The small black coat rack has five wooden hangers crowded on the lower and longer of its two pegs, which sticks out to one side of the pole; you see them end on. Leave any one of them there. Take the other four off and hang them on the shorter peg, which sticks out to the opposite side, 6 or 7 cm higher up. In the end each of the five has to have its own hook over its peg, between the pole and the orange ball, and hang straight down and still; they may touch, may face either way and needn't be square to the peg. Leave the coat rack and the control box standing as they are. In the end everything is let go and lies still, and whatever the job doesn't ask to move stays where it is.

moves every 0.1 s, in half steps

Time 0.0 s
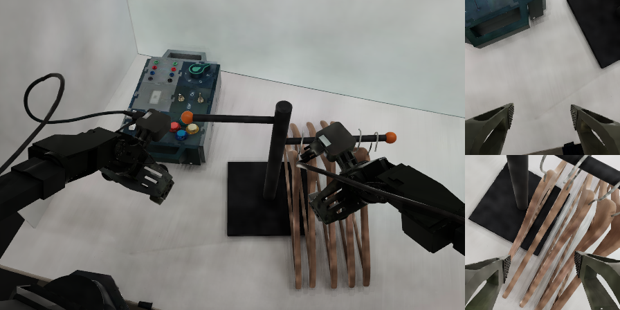C555 R545655338488589545413512453068 L456665345508597522412497547068

R502500502507502505460 L479500507500490500500
R505500503511504509460 L456500514500480500500
R509500507522508515470 L434500519500470500500
R516498510529512522489 L424500521500466500500
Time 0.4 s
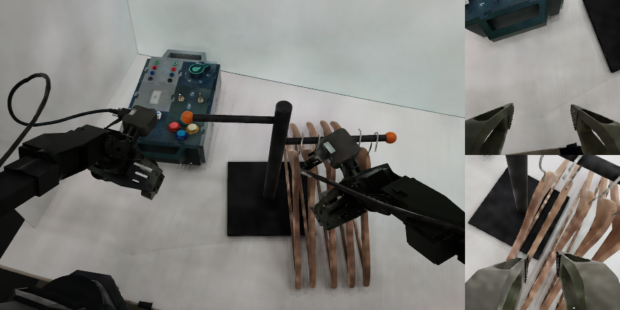C555 R545657337484584551411511455027 L449665347506597523407497537068

R522496513536516525500 L422500517500466500500
R524498515536518525500 L421500515500466500500
R529500516536520523500 L420500509500466500500
R533504518536522523500 L420500505500466500500
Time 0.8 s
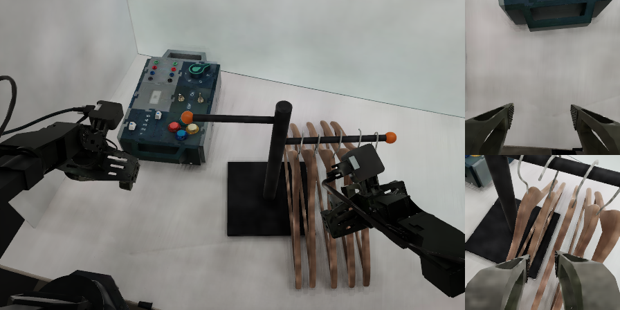C555 R549658339479572567407507463025 L437665349501597523402497520068

R541506519533524520500 L421500501500464500500
R545510520531526518500 L421498499500464500500
R555518521526530515500 L421498495500466500500
R564524523522530511500 L420500493500466500500
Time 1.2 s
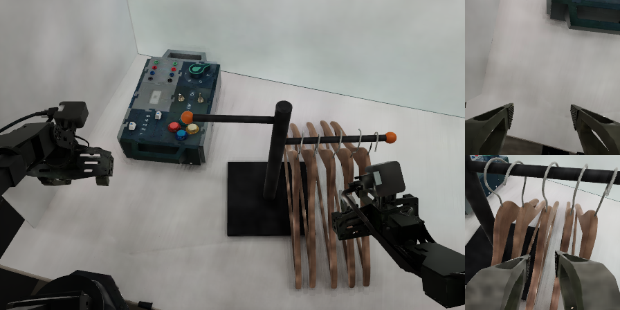C555 R557661343483554582402502479025 L422665348496597522400497497068

R566524523515528506500 L447498497502478500500
R559522520508526503500 L474498500502490500500
R549518515504520501500 L490496503
R532512510502514502500 L494496503
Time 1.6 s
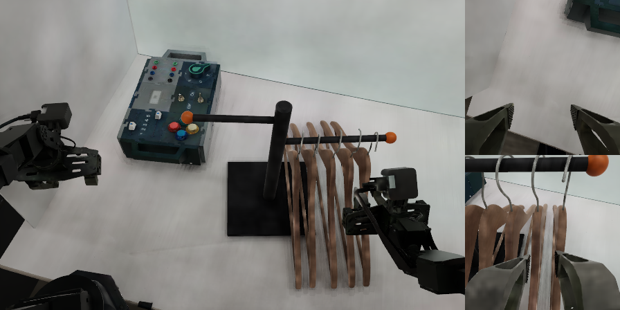C555 R566664346494550587400501492025 L418665348494597522401497490068

R524512511500510500500 L494496503
R516512514498506500500 L494496503
R515510518500506500500 L496498503
R513504522500506502500 L497498505
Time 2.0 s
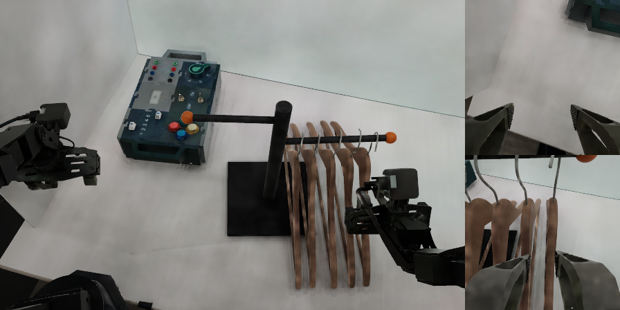C555 R568668347497552586400501495025 L417665348494597522401497489068

R509498521 L499498504
R511498519 L499498504
R510500517502506502500 L499496504
R510500517502506502500 L499496504
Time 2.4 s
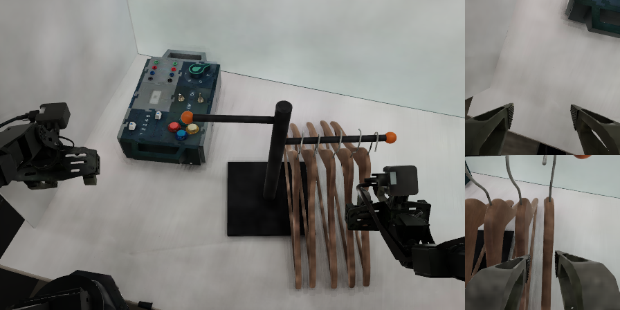C555 R569669349498552585400501497025 L417665348494597522401497489068

R509498519
R506496515
R506494511
R503492510
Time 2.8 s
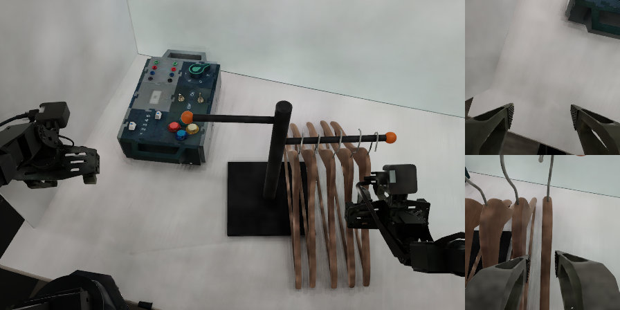C555 R569670350498553585400501497025 L417665348494597523401497489068

R503490510
R503490510
R503490510
R503492508
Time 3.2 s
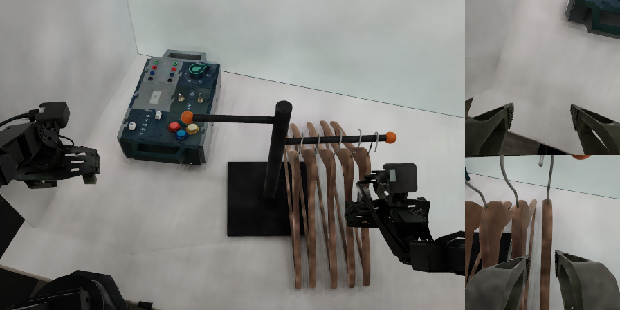C555 R569669350498552585400501498025 L417665348494597523401497489068

R503494506
R502496502
hold
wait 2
R502506514
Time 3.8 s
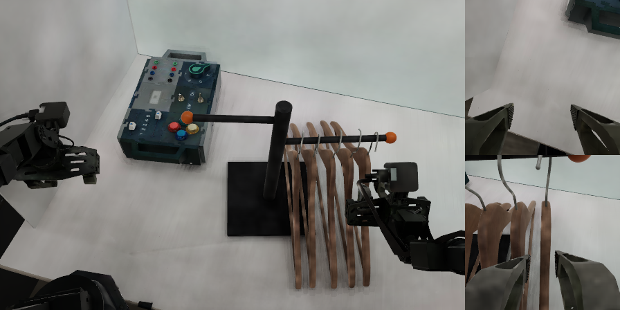C555 R570669351499551586400501498025 L417665348494597523401497489068

R504512526
R503516524
R501514520
R501514518
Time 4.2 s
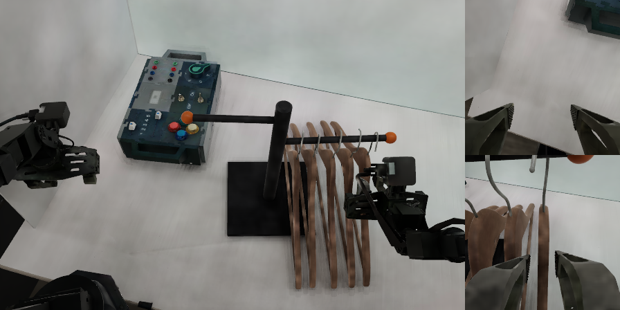C555 R570670355499551586400500499025 L417665348494597523401497489068

R500514516
R502514514
R500512514
R500512514
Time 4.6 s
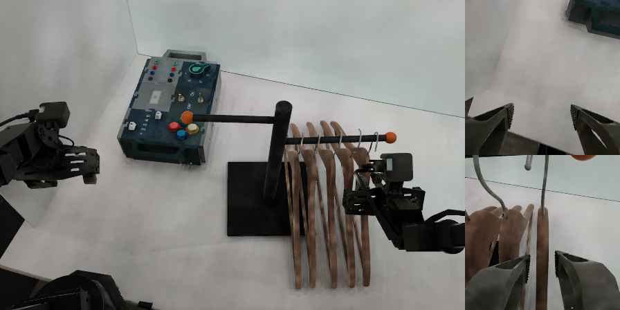C555 R571672358499551586400500499025 L417665348494597523401497489068

R500512512
R501508506
R500504502
R500504500
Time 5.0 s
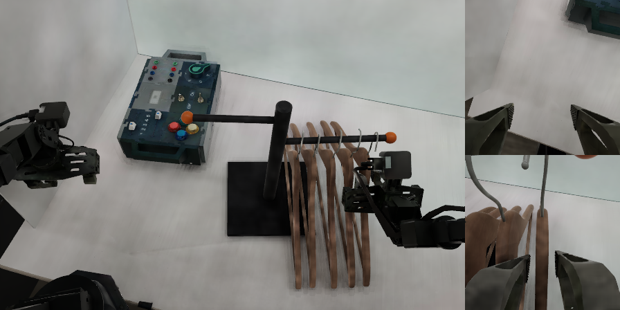C555 R571673360499551586400500499025 L417665348494597523401497489068

R500504500
R500506498
R500506498
R498504498
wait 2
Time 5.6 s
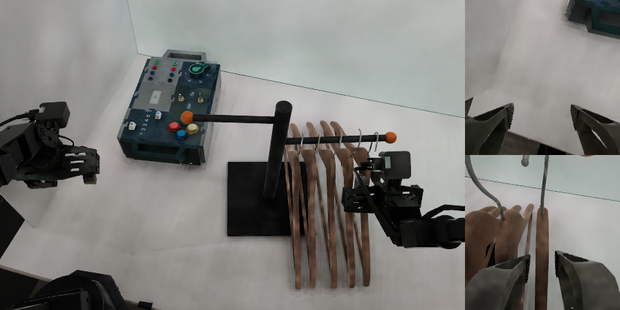C555 R571673360499551586400500499025 L417665348494597523401497489068

R498502498498500498475
R498500498500500498475
R498502498500500498488
R498500498500498500489
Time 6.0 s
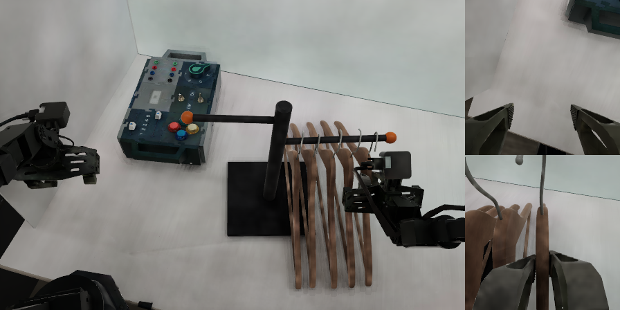C555 R571673360500551586400501499012 L417665348494597523401497489068

R498500498500498500489
R498500498500500500490
hold
hold
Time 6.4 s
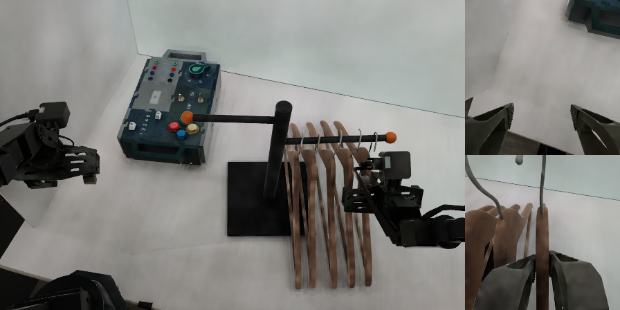C555 R571673360500551586400501499011 L417665348494597523401497489068

R499480506
R500460514
R499446535
R501440552
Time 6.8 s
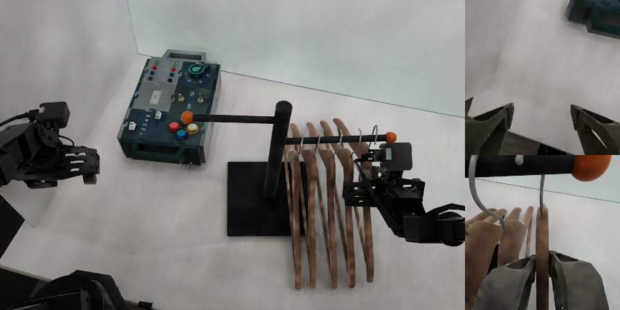C555 R571670361499553585400501499011 L417665348494597523401497489068

R502456542
R503472524
R504480514
R503482510
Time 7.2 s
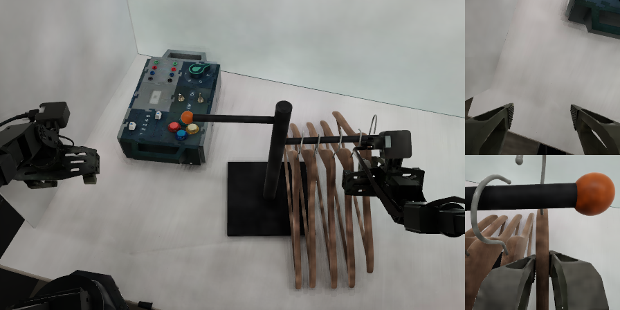C555 R570667365499553585400501498011 L417665348494597523401497489068

R504482512
R503482510
R503486508
R503492504
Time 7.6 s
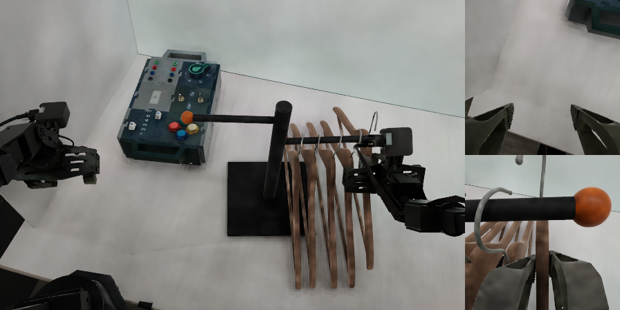C555 R570665366499552586400501498011 L417665348494597523401497489068

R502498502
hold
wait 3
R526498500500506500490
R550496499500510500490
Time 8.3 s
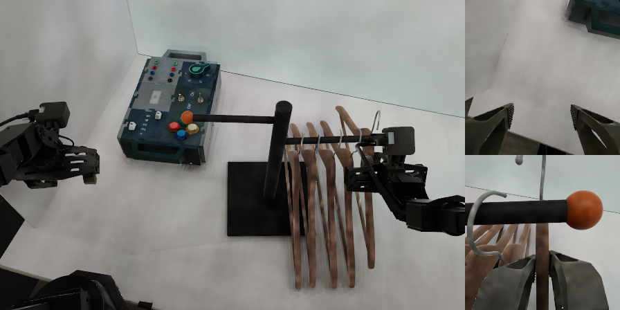C555 R571665366500552586400501499011 L417665348494597523401497489068

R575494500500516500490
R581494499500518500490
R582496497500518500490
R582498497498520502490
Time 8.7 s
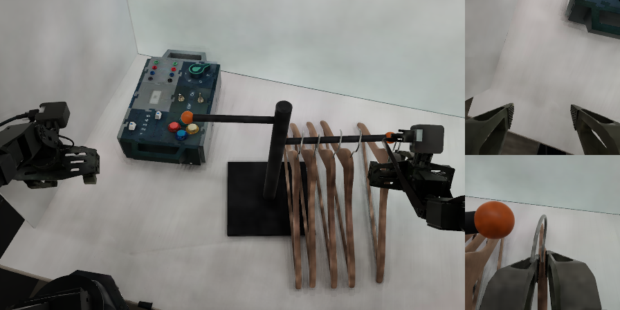C555 R587663366511551585401501511002 L417665348494597523401497489068

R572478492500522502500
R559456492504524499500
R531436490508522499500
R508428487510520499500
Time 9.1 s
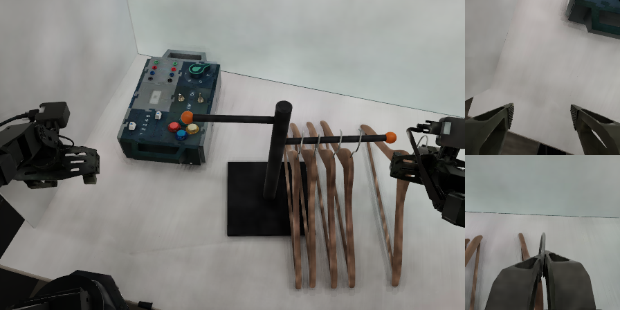C555 R597654365524548585403503525000 L417665348494597523401497489068

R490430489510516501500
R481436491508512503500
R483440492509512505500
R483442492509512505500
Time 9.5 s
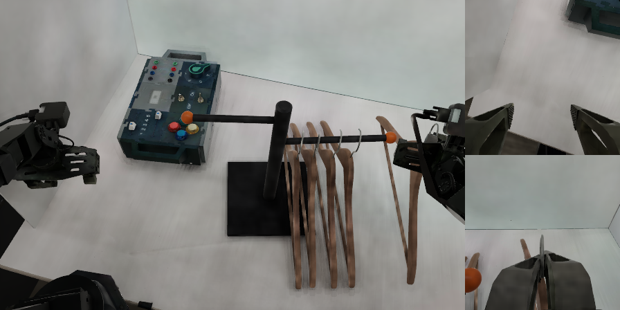C555 R597644363531543585405504532000 L417665348494597523401497489068

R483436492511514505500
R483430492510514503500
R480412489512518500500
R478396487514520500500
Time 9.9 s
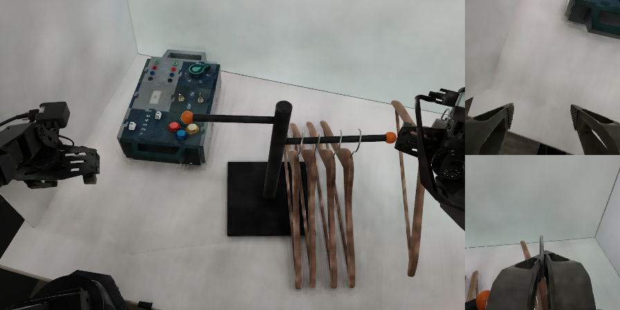C555 R595628361541536584410504543000 L417665348494597523401497489068

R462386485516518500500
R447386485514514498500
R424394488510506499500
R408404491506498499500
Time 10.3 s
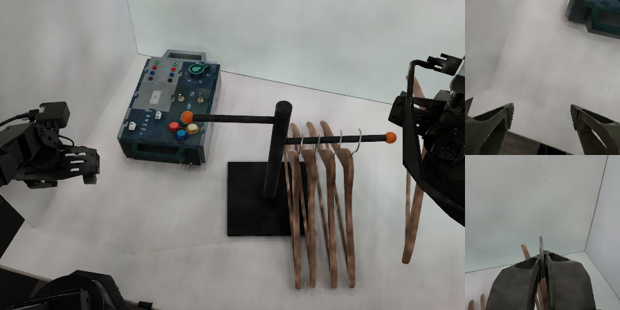C555 R588610358549528582414503551000 L417665348494597523401497489068

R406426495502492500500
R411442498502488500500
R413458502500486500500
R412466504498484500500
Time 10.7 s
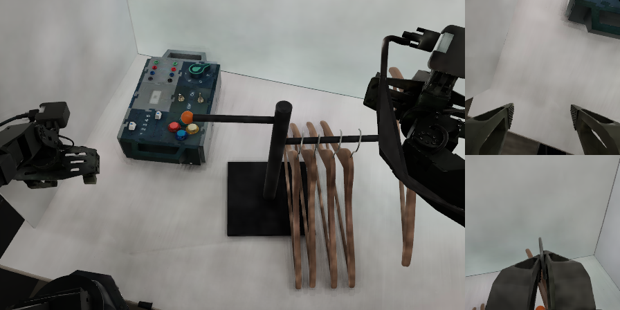C555 R573597356545527585412501547000 L417665348494597523401497489068

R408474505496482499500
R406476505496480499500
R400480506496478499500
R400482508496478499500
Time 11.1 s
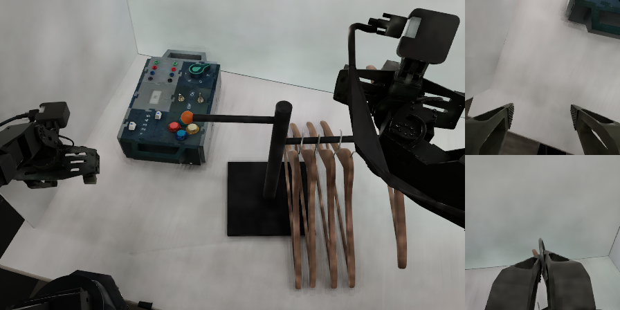C555 R558592356536530588407501538000 L417665348494597523401497489068

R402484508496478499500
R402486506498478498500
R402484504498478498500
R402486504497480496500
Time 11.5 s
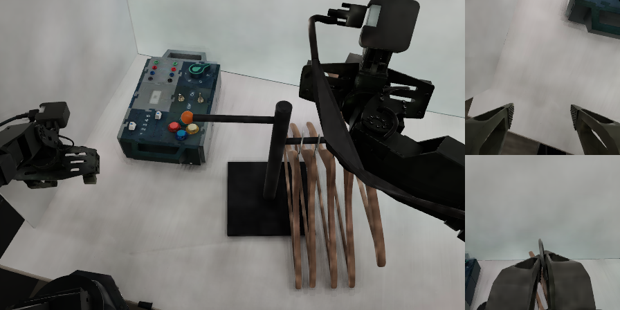C555 R544589356526532591404500528000 L417665348494597523401497489068

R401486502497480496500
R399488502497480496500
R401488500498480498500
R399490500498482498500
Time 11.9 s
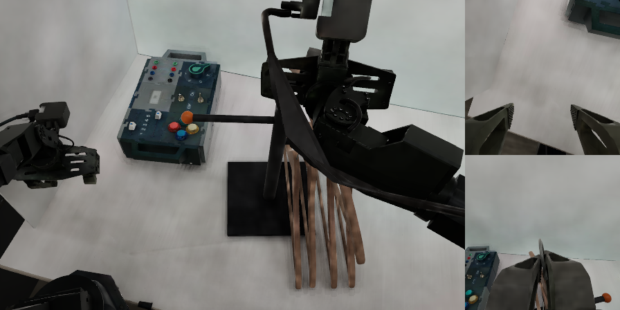C555 R529586356518534592402501518000 L417665348494597523401497489068

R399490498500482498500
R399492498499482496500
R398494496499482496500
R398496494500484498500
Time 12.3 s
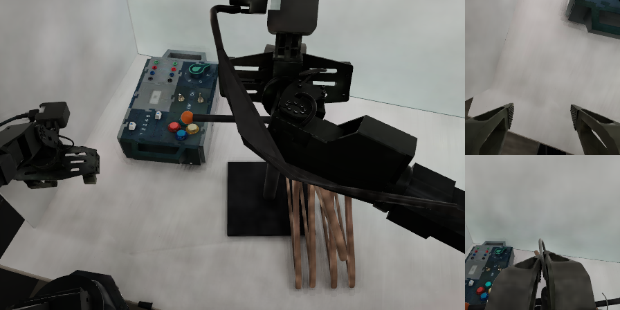C555 R515585355511536593401502511000 L417665348494597523401497489068

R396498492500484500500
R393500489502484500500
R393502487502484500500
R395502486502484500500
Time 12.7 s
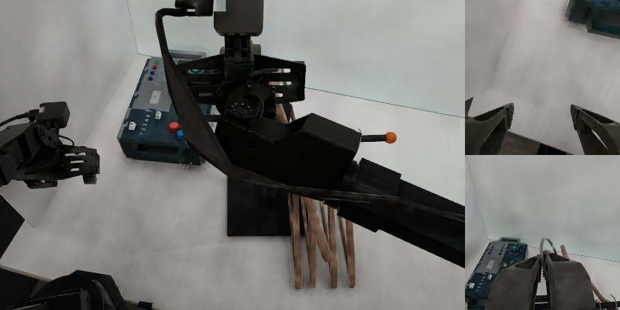C555 R503585355506536593400502506000 L417665348494597523401497489068

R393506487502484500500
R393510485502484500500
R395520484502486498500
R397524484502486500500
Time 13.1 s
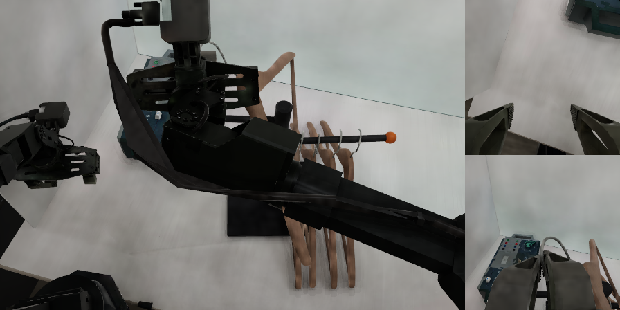C555 R487588354502537593400503501000 L417665348494597523401497489068

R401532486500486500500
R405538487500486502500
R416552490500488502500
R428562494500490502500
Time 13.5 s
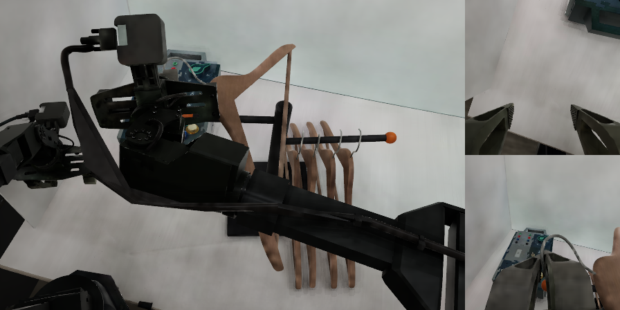C555 R474596354497539592400502496000 L417665348494597523401497489068

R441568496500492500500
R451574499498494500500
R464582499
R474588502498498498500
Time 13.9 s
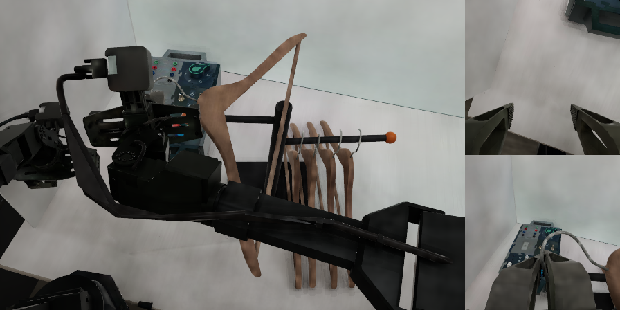C555 R468608355496541591400501495000 L417665348494597523401497489068

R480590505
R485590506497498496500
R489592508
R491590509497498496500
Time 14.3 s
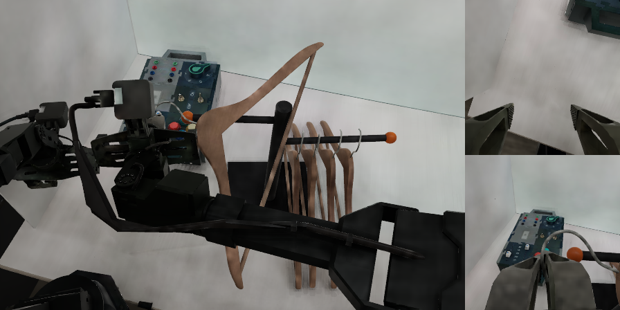C555 R466621355496543590400501496000 L417665348494597523401497489068

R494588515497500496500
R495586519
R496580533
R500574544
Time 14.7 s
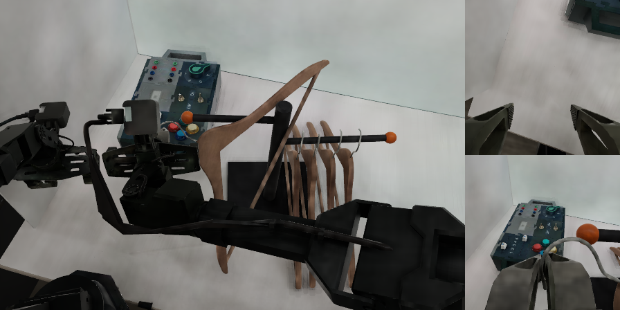C555 R466636360498544590400501497000 L417665348494597523401497489068

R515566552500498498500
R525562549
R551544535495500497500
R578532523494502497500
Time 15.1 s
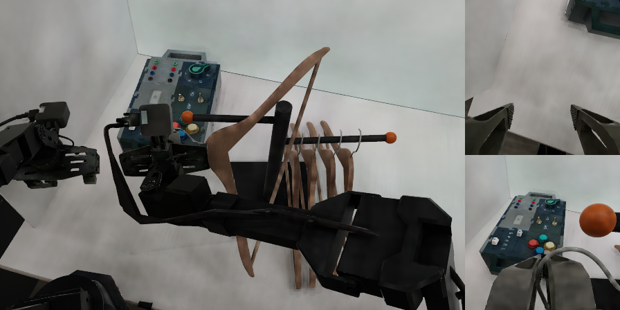C555 R471647366497547588400503496000 L417665348494597523401497489068

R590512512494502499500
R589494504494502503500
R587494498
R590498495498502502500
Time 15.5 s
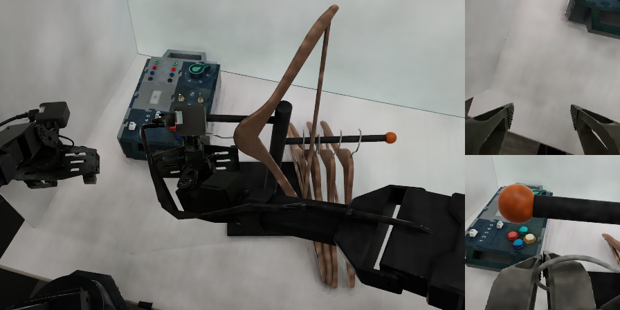C555 R483649365497550586400503495000 L417665348494597523401497489068

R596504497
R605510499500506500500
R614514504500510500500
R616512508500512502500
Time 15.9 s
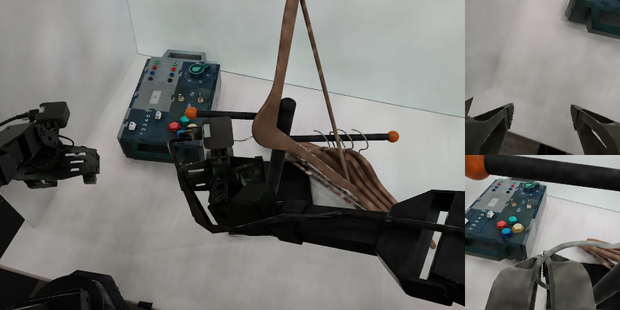C555 R492651360494551586400503492000 L417665348494597523401497489068

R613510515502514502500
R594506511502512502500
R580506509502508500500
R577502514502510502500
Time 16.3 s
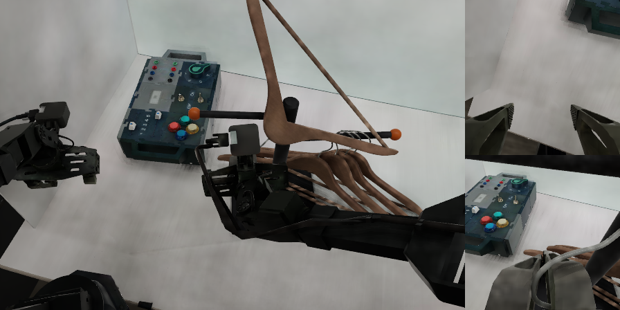C555 R504654359495551586400503492000 L417665348494597523401497489068

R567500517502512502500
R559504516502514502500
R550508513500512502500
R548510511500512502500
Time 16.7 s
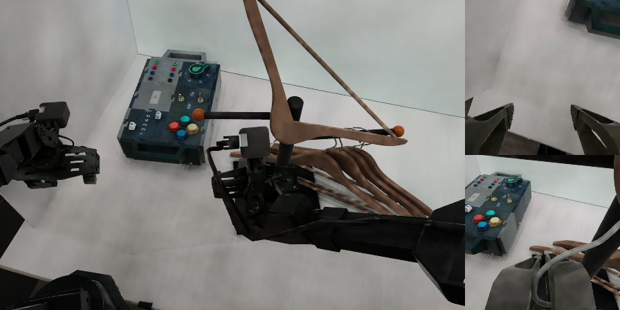C555 R507655359496551586400503493000 L417665348494597523401497489068

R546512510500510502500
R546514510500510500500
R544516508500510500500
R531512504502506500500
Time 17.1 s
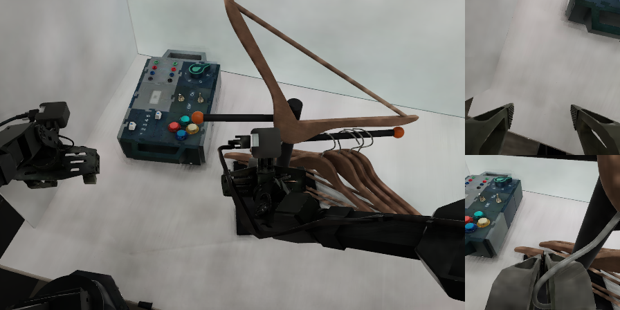C555 R513657360499551586400501498000 L417665348494597523401497489068

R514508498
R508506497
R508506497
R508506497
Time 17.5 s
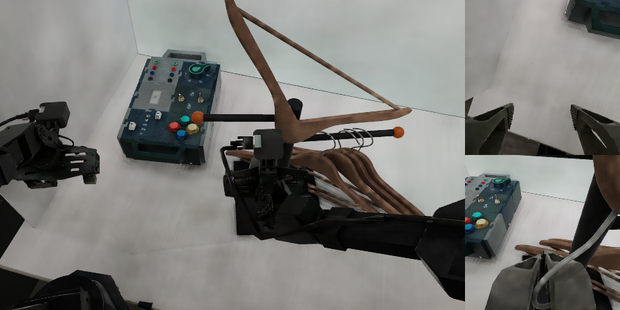C555 R514657360500550586400501499000 L417665348494597523401497489068

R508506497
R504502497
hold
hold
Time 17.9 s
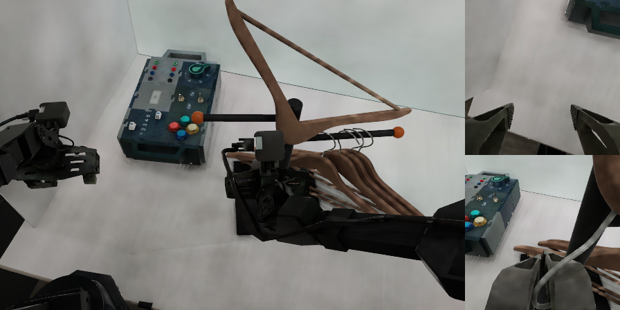C555 R514658359500551586400502498000 L417665348494597523401497489068

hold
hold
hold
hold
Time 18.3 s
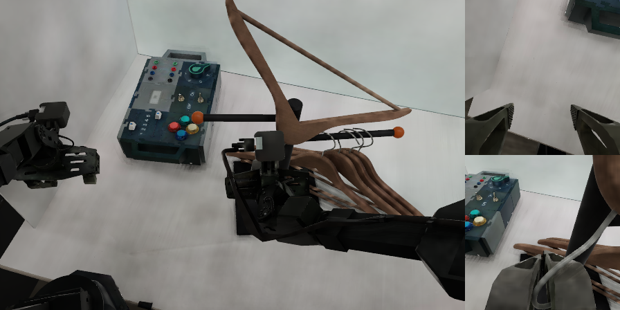C555 R514658359500551586400502498000 L417665348494597523401497489068

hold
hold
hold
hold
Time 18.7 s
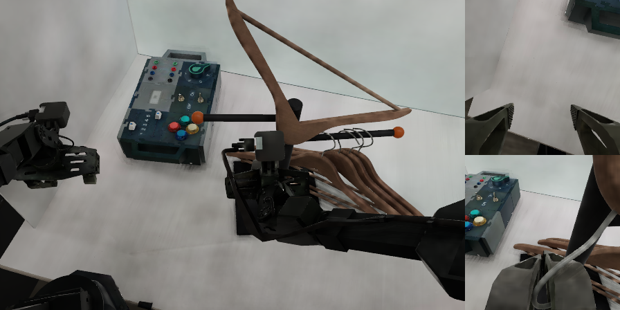C555 R514658359500551586400502498000 L417665348494597523401497489068

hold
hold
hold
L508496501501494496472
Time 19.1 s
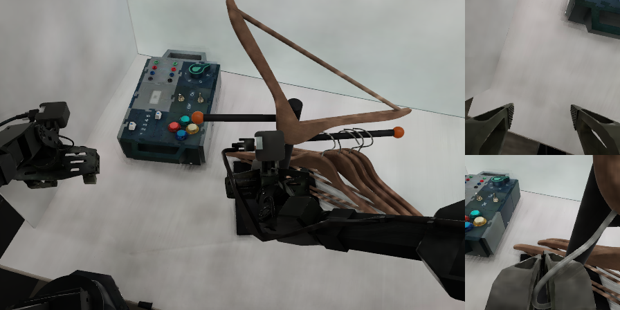C555 R514658359500551586400502498000 L417665348495597523401497489062

L512490500505486493472
L523480503508476487484
L531472506510470482500
L537470505511468478500
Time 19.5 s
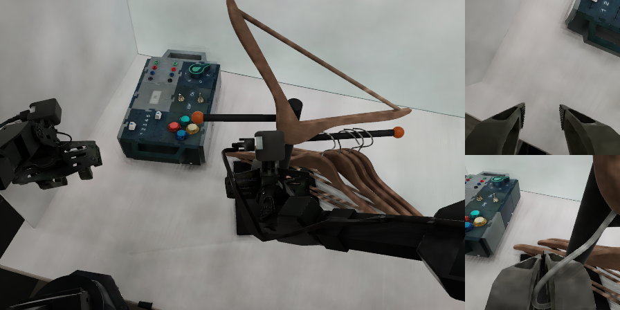C555 R514658359500550586400502498000 L420662348498596526404506472041

L540466509511466476500
L540464509511466474500
L542462508511468474500
L542462510508468473500
